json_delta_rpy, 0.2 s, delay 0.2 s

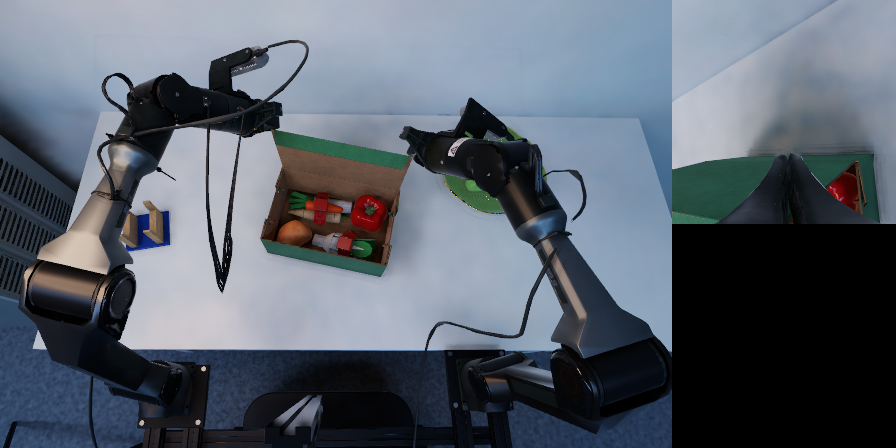R 376 -159 255, 56 32 -76, -24 -82 -52, 0. L 430 96 261, 38 -54 -75, 16 84 -52, 0. Camera -2 -2 863, 36 -2 -93, -1 -100 2

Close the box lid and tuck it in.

{"right": {"position": {"x": -24.3, "y": 6.9, "z": -11.4}, "rotation": {"roll": 0.1, "pitch": 1.0, "yaw": 0.5}}, "left": {"position": {"x": -25.4, "y": 4.4, "z": -11.2}, "rotation": {"roll": 0.4, "pitch": 0.9, "yaw": -0.7}}}
